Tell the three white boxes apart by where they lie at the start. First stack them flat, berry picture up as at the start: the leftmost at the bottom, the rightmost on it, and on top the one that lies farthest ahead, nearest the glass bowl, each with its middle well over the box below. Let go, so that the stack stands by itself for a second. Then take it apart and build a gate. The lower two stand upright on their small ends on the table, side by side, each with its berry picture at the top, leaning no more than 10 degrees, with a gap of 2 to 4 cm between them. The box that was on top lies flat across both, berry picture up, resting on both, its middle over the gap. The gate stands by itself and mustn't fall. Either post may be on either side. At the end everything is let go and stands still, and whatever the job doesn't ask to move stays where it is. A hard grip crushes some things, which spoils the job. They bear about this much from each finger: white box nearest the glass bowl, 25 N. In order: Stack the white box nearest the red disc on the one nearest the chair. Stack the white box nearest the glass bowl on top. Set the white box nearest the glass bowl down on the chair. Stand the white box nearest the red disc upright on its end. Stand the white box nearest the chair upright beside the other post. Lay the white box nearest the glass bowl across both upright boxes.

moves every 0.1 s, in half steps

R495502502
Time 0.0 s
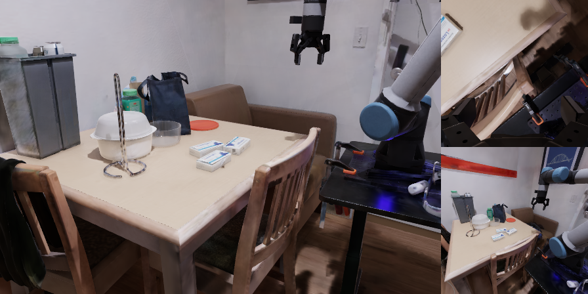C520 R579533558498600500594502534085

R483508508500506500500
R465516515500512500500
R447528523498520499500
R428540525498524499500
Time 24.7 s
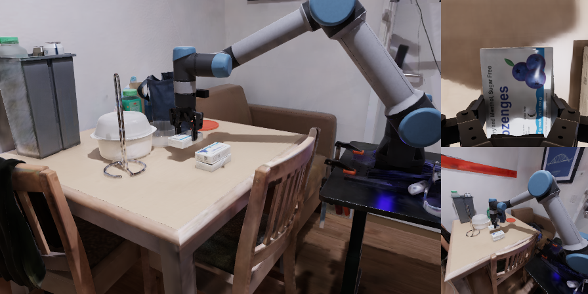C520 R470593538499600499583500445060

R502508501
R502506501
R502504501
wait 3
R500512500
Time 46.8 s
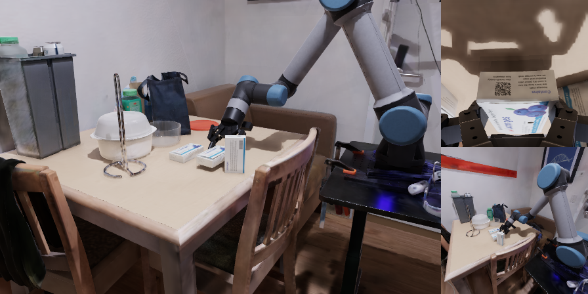C520 R498602522462571440584499445057

R497492503
R497492503
R497494503
R497494503
R497494501
R497496501
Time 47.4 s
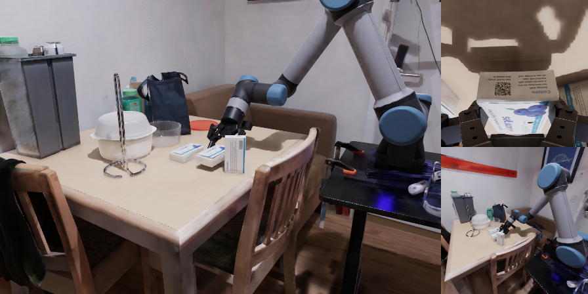C520 R497601523462571440584499445057

hold
hold
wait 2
R503494499496510489500
R504488500494522480500
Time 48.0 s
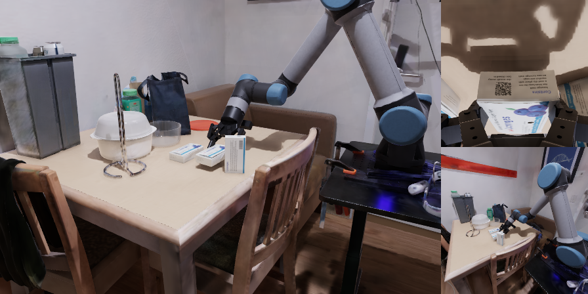C520 R497600523462571441582496442057

R505482498490530472500
R505482498491530470500
R506482496489530469500
R507482499491530470500
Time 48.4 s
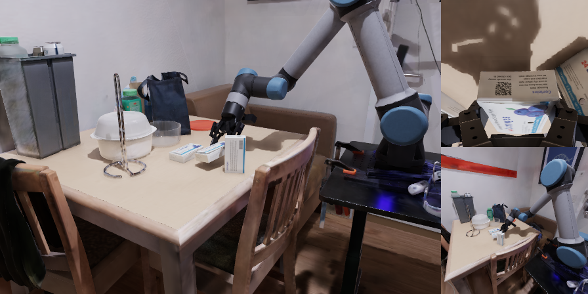C520 R498597522465575444566478429057

R508482497490530472500
R508482497490530472500
R508482497489530471500
R508482497491530470500
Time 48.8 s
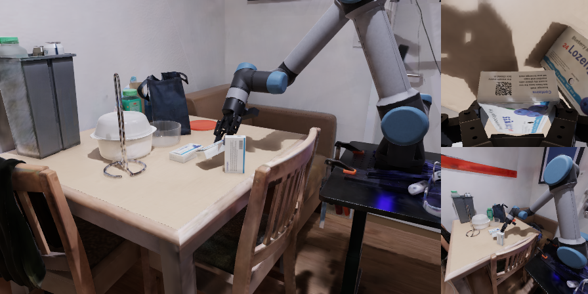C520 R500594522468578445546462420057

R508484497491530470500
R508484497491530470500
R508486497489530471500
R510484498490530472500
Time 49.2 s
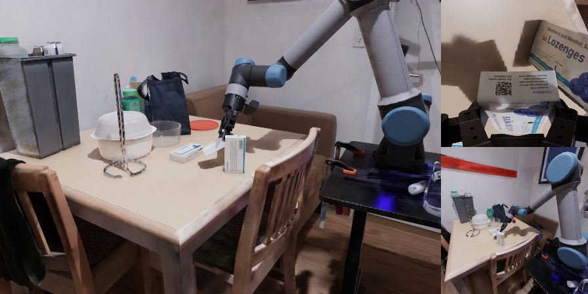C520 R502592522473580446521451416057

R510486498490528472500
R510486498491528470500
R509488495489530469500
R511488496491530470500
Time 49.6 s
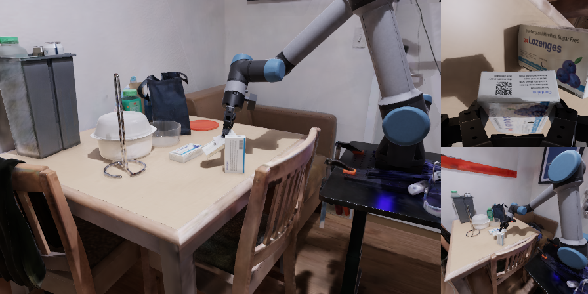C520 R503590521478581446499444417057

R511488496490530472500
R511488496490530472500
R511490496490530472500
R510490498491530470500
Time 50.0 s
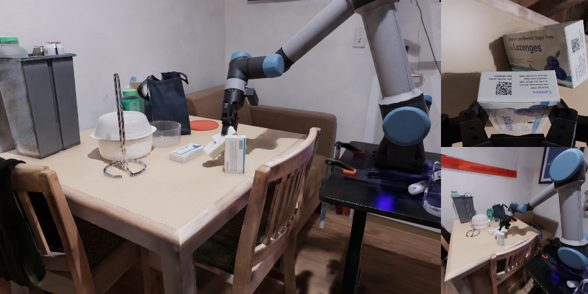C520 R505588521483582445469442424057

R510492498491530470500
R508492497489530469500
R511494496490530472500
R511494496490530472500
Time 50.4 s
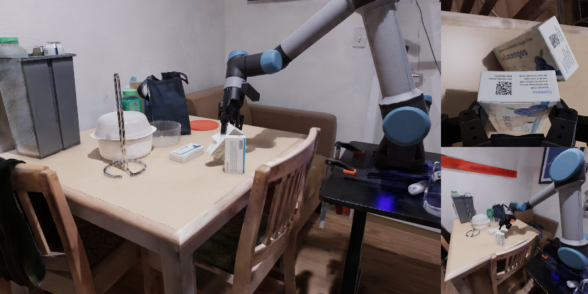C520 R507586520488581443445446436057

R511496496490530472500
R510498498489530469500
R510498498489530469500
R510500498489530469500
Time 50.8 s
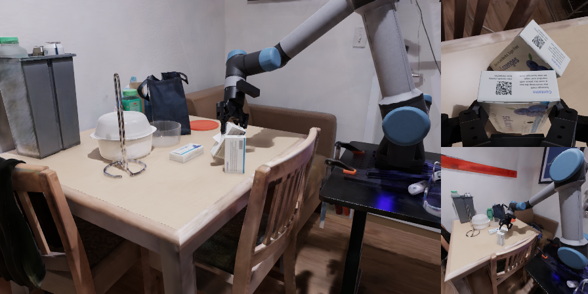C520 R509585519492579440425455451057

R508502497489530471500
R507504499489532471500
R507506499489532469500
R509506500489530469500
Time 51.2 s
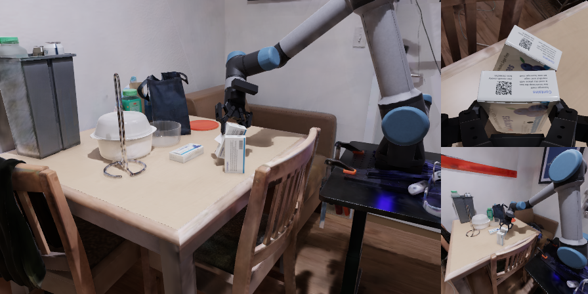C520 R510585519493577437412466468057

R507508499489530469500
R507508499489530469500
R505508498489532469500
R507508499489530469500
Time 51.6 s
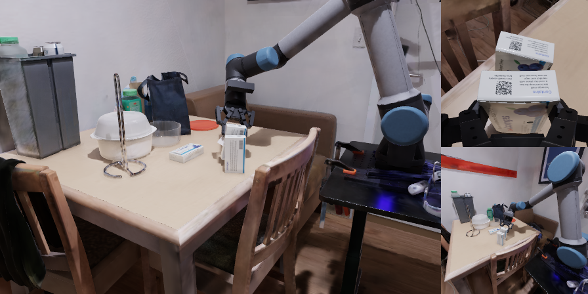C520 R512585519496574433402483487057

R505510498489530469500
R507510499489530469500
R503518499493520482500
R502524501497510492500
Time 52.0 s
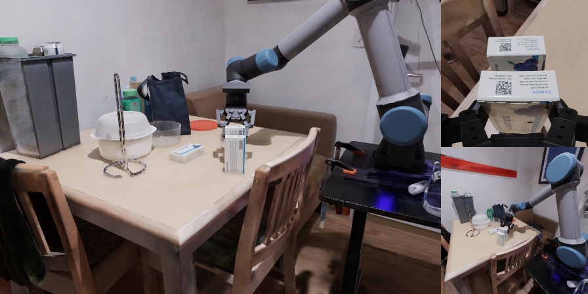C520 R512587518496571430400499506057

R503526499
R503520499
R503514499
R503514499
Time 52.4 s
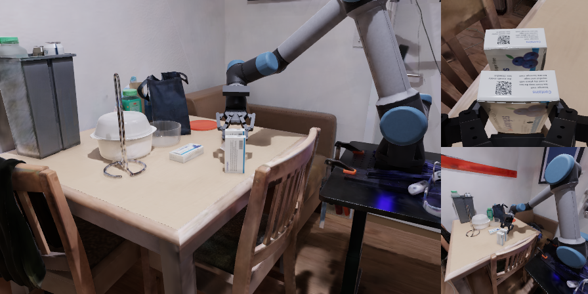C520 R512589518495571430400499506057

R503510499
R503510499
R503508497499500497528
R503506499499500497528
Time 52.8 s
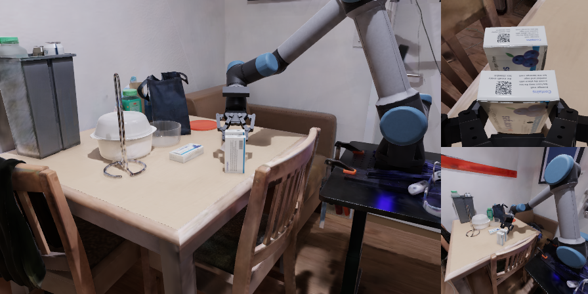C520 R512590518495571430400499506057

R503504499498500499527
R502502501498500499515
hold
hold
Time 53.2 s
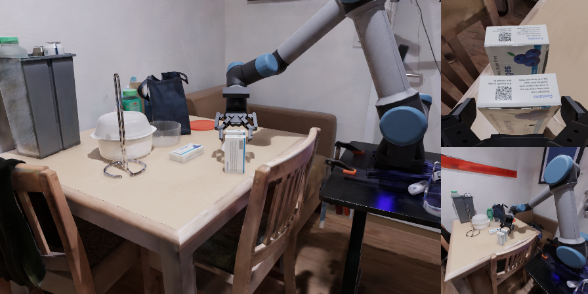C520 R513590518496571429400500506085

hold
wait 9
R499492508
R500484515
R501476522
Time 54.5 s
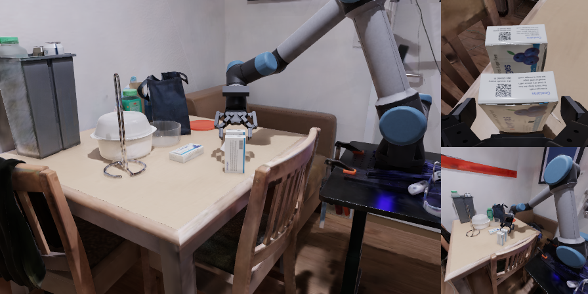C520 R513589520496570429400501506085

R501474522
R500472524
R500472524
R500470524
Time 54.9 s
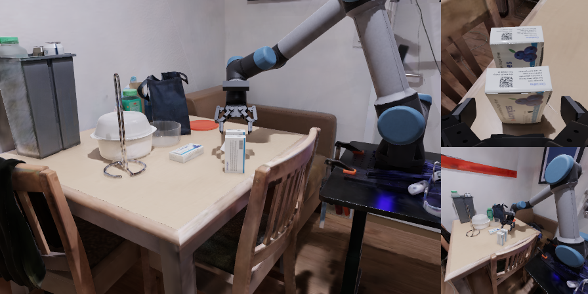C520 R513585524496570429400501506085

R500470524
R502478516
R501476507
R500472500
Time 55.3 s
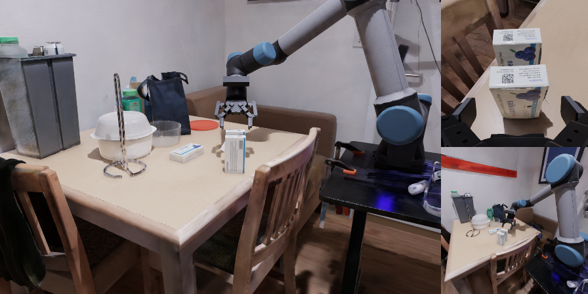C520 R513581527496570429400501506085

R500476500
R500488500
R500494500
R500494500
R500494500
R500494500
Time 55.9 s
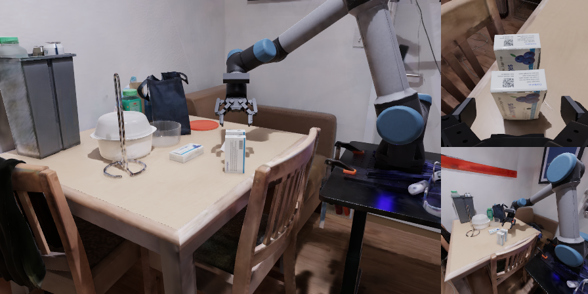C520 R513580527496570429400501506085

hold
hold
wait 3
R497504501503500499500
R489512504507502494500
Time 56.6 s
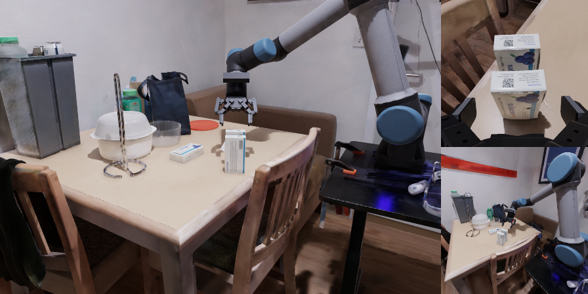C520 R513579527496571430400501506085

R478522510515502487500
R467534516523506482500
R454544519529508478500
R444550524536514477500
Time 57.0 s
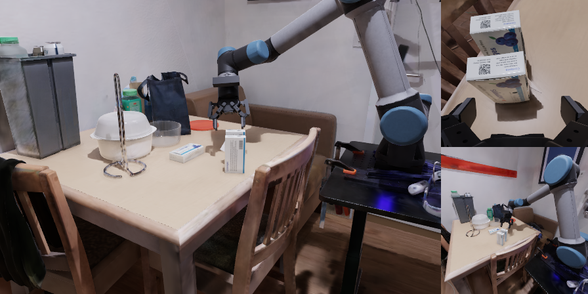C520 R506585530502581442401511511085

R432552525541518476500
R421552527546522479500
R413550525547526483500
R409546524547528488500
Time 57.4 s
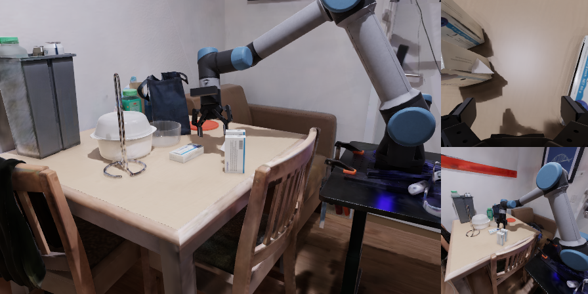C520 R492593535506594467406516530085

R410540517544530493500
R411534514542530499500
R421528507536530503500
R430522505531526505500
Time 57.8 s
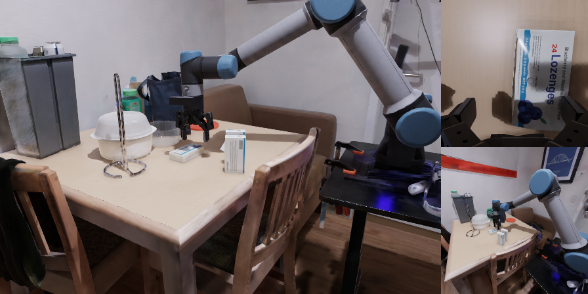C520 R477597538503599490413508548085

R447518501522520505500
R468514499514512504500
R488512497504504500500
R496510498
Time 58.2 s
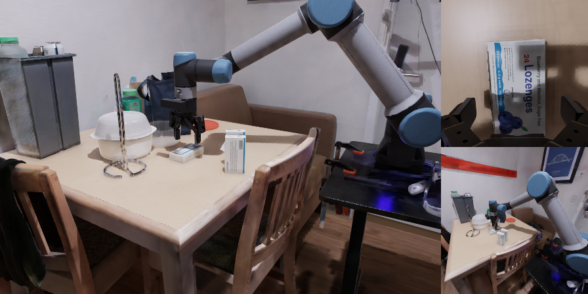C520 R470598538499600500418499557085

R501510498
R501510498
R501510498
R501510498
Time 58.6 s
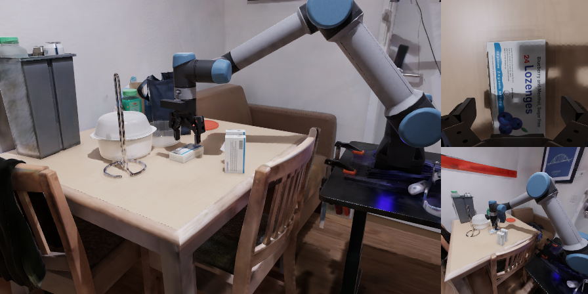C520 R470598538500600500417500556085

R501506498
hold
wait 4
R500514500
R500526500
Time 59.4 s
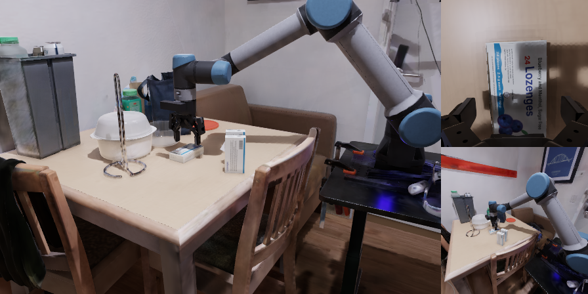C520 R470599538500600500417500556085

R498534499
R501532498
R501534498
R501528498
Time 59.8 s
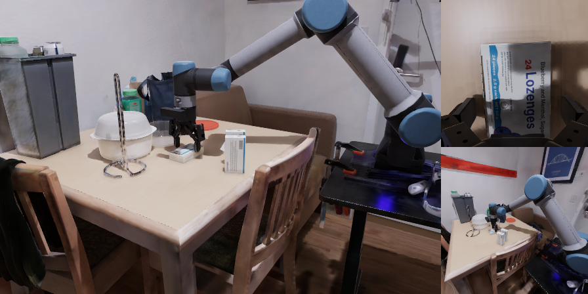C520 R470605538500600500417500556085

R501518498500498500476
R503506499500498500476
R503502499500500500477
R500500500500500500491
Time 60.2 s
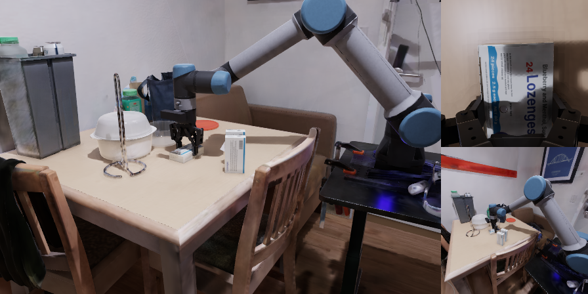C520 R470607538500600500417500556061

R500500500
hold
R502488501
R502476501
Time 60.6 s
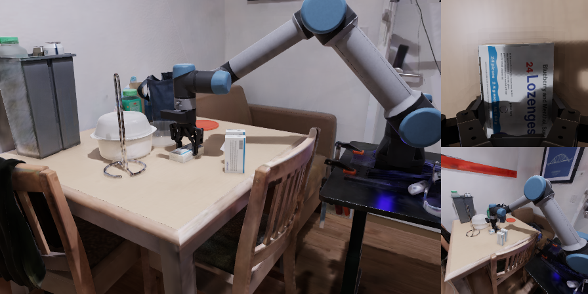C520 R470607538500600500417500555060

R500466500
R497462501
R497462501
R497460501
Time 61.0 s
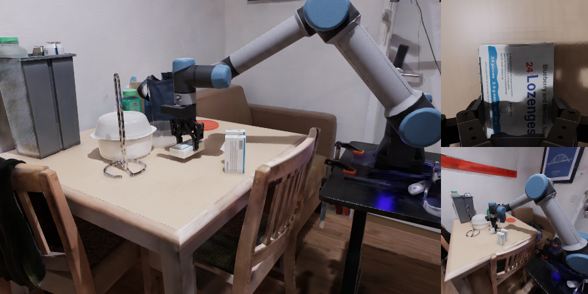C520 R471602537501600500417501555060

R495458502
R495454502
R495454502
R495458502
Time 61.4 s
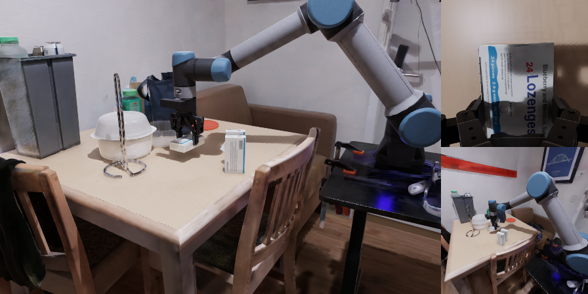C520 R471597537501600500417501555060

R495470502
R495480502
R497484503
R497486501
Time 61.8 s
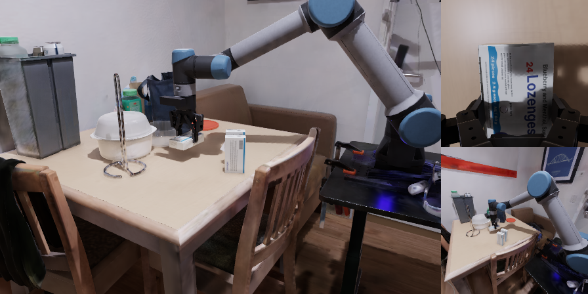C520 R470595537501600500417501555060

R497486501
R497488501
R497492501
R497494501
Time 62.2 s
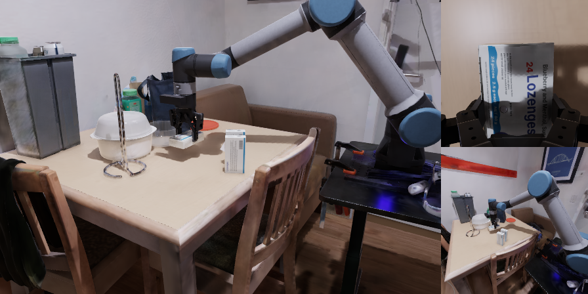C520 R470594537501600500417501555060

R497496501
hold
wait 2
R516482487500494500500
R557440455500476500500
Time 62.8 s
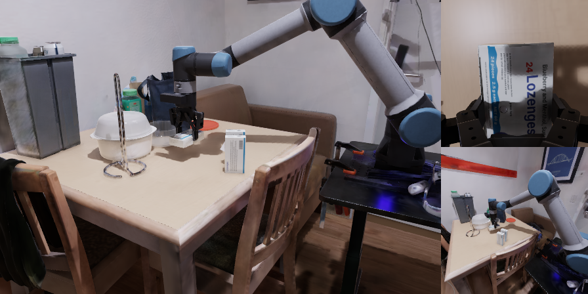C520 R472591536500600500415500553060

R616392415500454500500
R665366386500438500500
R689376382500434500500
R677406400500440500500
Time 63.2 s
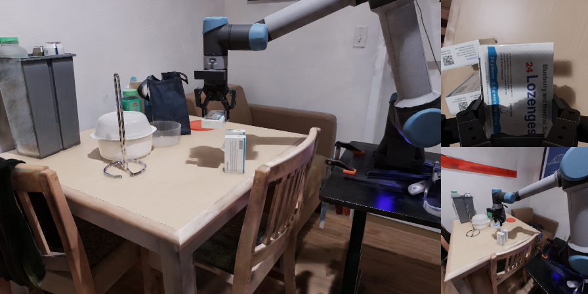C520 R500569517500600500402500519060

R627446433500458500500
R561478470500480500500
R517500490
R503506499
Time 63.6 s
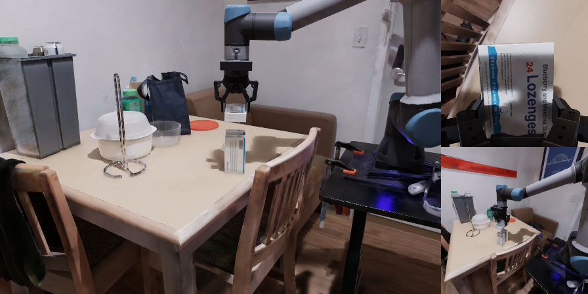C520 R512564511499600500400499506060

R503506499
R503506499
R503506499
R501504498
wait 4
R500514500
R500526500
R500534500
